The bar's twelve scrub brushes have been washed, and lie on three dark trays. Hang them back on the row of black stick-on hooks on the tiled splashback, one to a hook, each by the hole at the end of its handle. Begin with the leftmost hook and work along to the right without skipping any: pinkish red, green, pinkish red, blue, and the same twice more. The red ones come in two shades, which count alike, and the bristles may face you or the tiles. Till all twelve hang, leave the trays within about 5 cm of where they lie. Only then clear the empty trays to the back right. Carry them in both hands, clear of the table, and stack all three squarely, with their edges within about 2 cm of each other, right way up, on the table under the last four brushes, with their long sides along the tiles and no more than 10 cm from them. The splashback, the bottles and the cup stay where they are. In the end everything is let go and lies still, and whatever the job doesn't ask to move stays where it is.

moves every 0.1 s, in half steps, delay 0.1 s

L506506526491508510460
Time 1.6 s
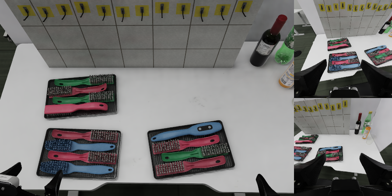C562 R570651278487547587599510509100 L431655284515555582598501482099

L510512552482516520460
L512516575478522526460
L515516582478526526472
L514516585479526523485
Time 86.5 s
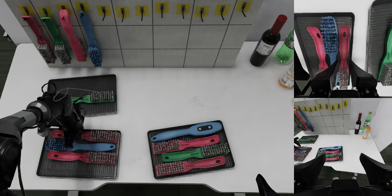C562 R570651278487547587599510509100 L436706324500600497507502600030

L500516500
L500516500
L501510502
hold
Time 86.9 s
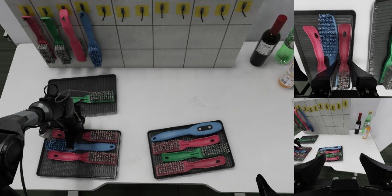C562 R570651278487547587599510509100 L436709324500600497507503600030

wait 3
L500500500
L498502501
L498506501
L498510501
L497514499
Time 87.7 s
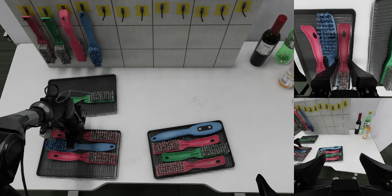C562 R570651278487547587599510509100 L436710324500600498507502600030

L497514499
L497514499
L499514498
L499510498
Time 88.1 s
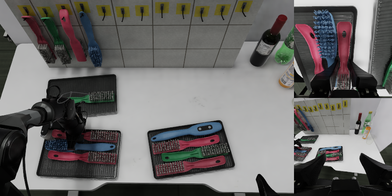C562 R570651278487547587599510509100 L436712324500600498507502600030

L498506501
hold
hold
hold
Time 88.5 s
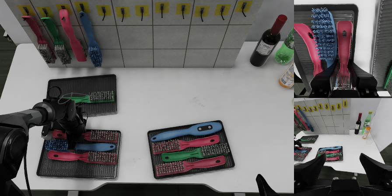C562 R570651278487547587599510509100 L436713324500600498507502600030

hold
L500500500500500500471
L500500500500500500471
L500500500500500500478
L500500500500500500478
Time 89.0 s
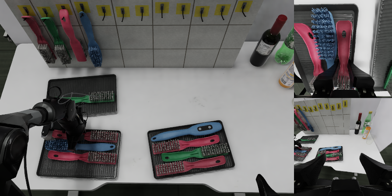C562 R570651278487547587599510509100 L436713324500600498507502600023

L500500500500500500478
L501458502506506498490
L500416506511512496490
L503408512520522492490
L504418516526528490490
L510440524530532488490
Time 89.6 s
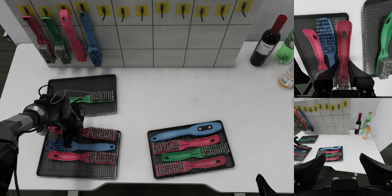C562 R570651278487547587599510509100 L436703326503600506515494599023

L510454526532532489490
L513460533535530490490
L514462542538530492490
L517460547539530495490
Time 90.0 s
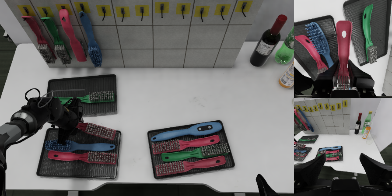C562 R570651278487547587599510509100 L438697329511598519532478592023

L516460552540528497490
L516458556541526501490
L514458557542526503490
L509458556543526506490
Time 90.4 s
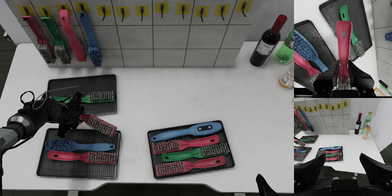C562 R570651278487547587599510509100 L441693337517592535546461580023

L509458556543526511490
L509458555543524515490
L508458553542522518490
L508458548540522521490
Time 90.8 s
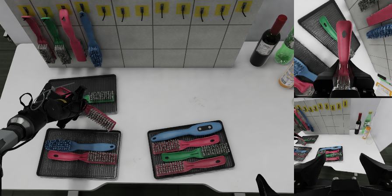C562 R570651278487547587599510509100 L442689345518584551559449562023

L511458545539522523490
L513458544540522525490
L516456545540522525490
L520456544541522527490
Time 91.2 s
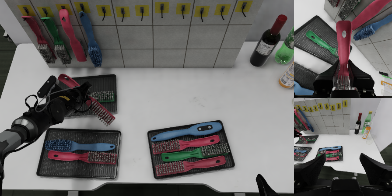C562 R570651278487547587599510509100 L444684352515574565572447544023

L521458543539522528490
L523458542538520530490
L523456542537516528490
L524452544537512528490
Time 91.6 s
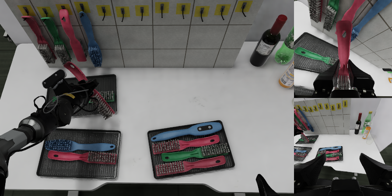C562 R570651278487547587599510509100 L447679358514563576585453523023

L525446546537510528490
L526438550538508530490
L528434549538506532490
L530430548537506535490
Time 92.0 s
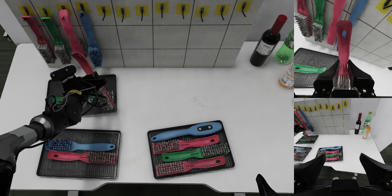C562 R570651278487547587599510509100 L452674364511551585593465509023

L531428546536504535490
L534422542534502536490
L535420540533502534490
L538422541531500535490
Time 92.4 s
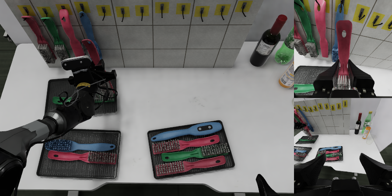C562 R570651278487547587599510509100 L457665371506538593599485500023

L539422545531498535490
L526446539522498523490
L511466532513498512490
L501482525507498502490
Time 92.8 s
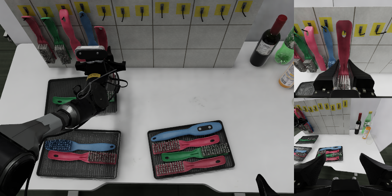C562 R570651278487547587599510509100 L463658377502526596600503497023

L499484520506498498490
L500484517506498498490
L498482518506498498490
L498482518506500498490
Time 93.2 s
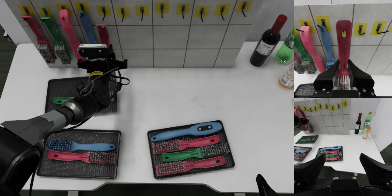C562 R570651278487547587599510509100 L464659379501526596600503498023

L498482516506500498490
L499482513506500498490
L501482513505500496490
L501482513505500496490
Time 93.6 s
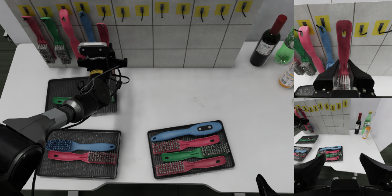C562 R570651278487547587599510509100 L464659381501526597600504498023

L500482511505500496490
L501482508
L501482508
L501482508
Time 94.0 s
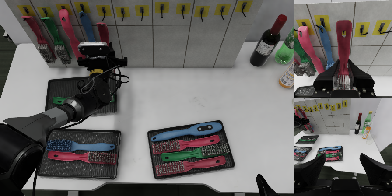C562 R570651278487547587599510509100 L463659382501525597600504498023

L500482506
L500484504
L501490502
L501492502
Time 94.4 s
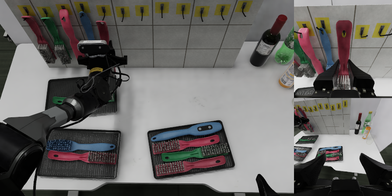C562 R570651278487547587599510509100 L464658382501524597600503498023

L500494500
L500496500
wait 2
L499498503
L498500507
L499500509500498500490
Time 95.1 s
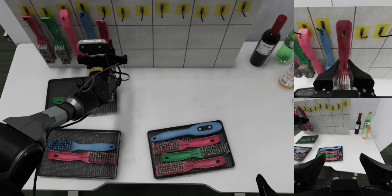C562 R570651278487547587599510509100 L464657383502524597600503498023

L499502509
L499508509
L498516507
L498516507
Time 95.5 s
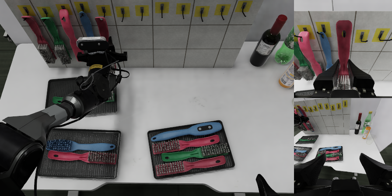C562 R570651278487547587599510509100 L464656384502522597600502498023

L499516509498498501490
L500516511
L499516513
L498516518499496503490
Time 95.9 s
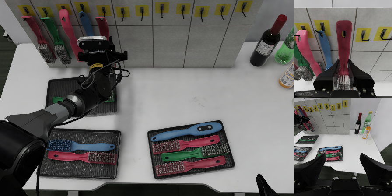C562 R570651278487547587599510509100 L464657385501523597600502498023

L500516522
L500514517
L497516514
L497516514499496503490
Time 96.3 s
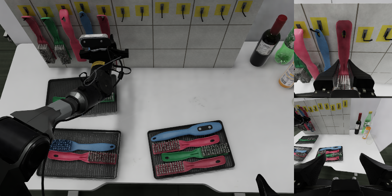C562 R570651278487547587599510509100 L464657388500522597600501499023

L498516516
L498518516
L495518515
L496516510
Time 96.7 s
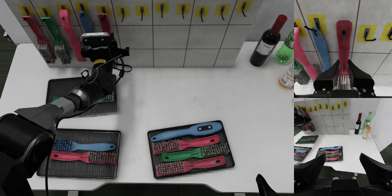C562 R570651278487547587599510509100 L464659391500522597600501500023

L496514506
L499510503
L498510501
L498508501
L498510501
L498508501
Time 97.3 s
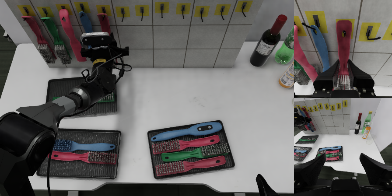C562 R570651278487547587599510509100 L464660392499523597600502501023

L498506501
hold
hold
hold
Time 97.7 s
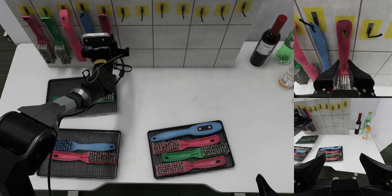C562 R570651278487547587599510509100 L464661392499523597600502501023

hold
L500498500500498500516
L500498500502498499516
L500498500502498499513
hold
L502504499
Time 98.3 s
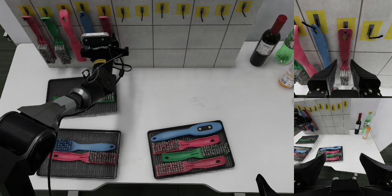C562 R570651278487547587599510509100 L463660392498522597600503502037

L502504499
hold
L502502478
L502500456
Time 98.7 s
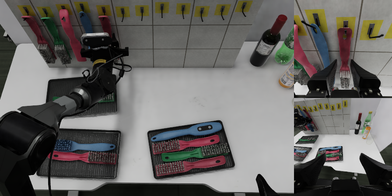C562 R570651278487547587599510509100 L463660392498522597600503502038

L490512437494500490500
L479516431493500481500
L465530449487498468500
L458540469485498461500
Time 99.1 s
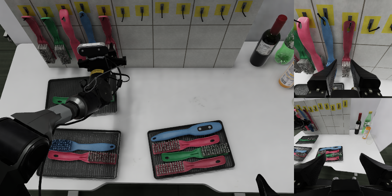C562 R570651278487547587599510509100 L461664383498526596600497503038

L457544483479498457500
L456548487475498454500
L462546485472498455500
L466544484470496456500
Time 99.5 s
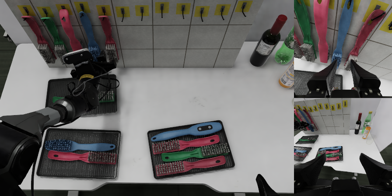C562 R570651278487547587599510509100 L454671380502536593596474508038

L470542479469494459500
L472542479467494461500
L472538479466490464500
L471536477464488465500
